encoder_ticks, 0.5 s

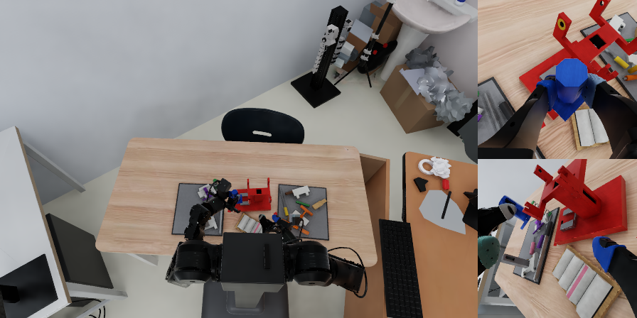R joints 1 48 -62 86 78 18 34, 225 -79 123, 79 57 -22, 22 -60 -77, 94. L joints -1 -20 12 93 -34 -25 32, 310 59 141, 56 -64 -52, -60 -75 27, 24. Camera -111 17 1246, 47 2 -88, 2 -100 -2
2059,2590,1342,3027,2931,2248,2433,94,2033,1816,2190,3104,1660,1765,2412,24

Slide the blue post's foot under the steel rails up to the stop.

2035,2581,1391,3026,2918,2244,2389,94,1988,1797,2274,2928,1841,1760,2159,0
